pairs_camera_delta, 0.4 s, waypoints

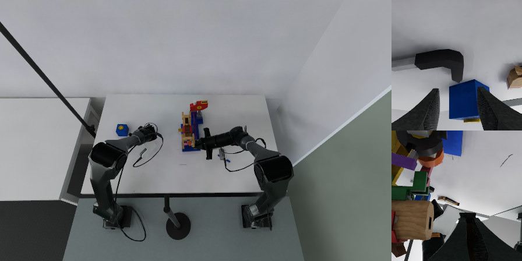R -1 75 943, -80 24 55, 8 95 -30, 10. L -314 23 1056, -52 2 86, -62 68 -39, 39. Camera 980, 1 -50 -87

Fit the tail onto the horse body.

R: rotation rx=+0.0 ry=+0.0 rz=+0.0 grip=-10 | L: position x=-13 y=+4 z=+30 rotation rx=-0.5 ry=+0.2 rz=+0.5 grip=-1
